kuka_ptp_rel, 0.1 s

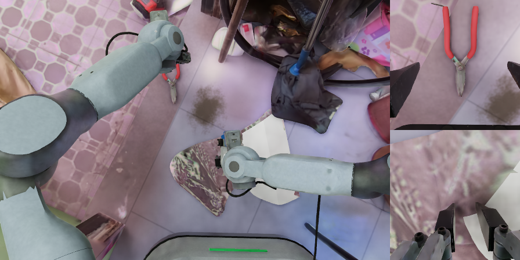R joints -16 75 -78 79 128 -11 57, 281 14 74, 2 2 -100, 12 -99 -2, 25. L joints -10 -62 85 -58 -142 30 -38, 583 210 192, 15 2 -99, 14 -99 0, 92. Camera 297 136 1113, 8 -1 -100, 2 -100 2

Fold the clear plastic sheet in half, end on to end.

R: PTP_REL {A1 -0.02, A2 -0.03, A3 0.03, A4 -0.04, A5 -0.03, A6 -0.11, A7 0.00}
R: GRIP(25.5)
L: GRIP(92.0)
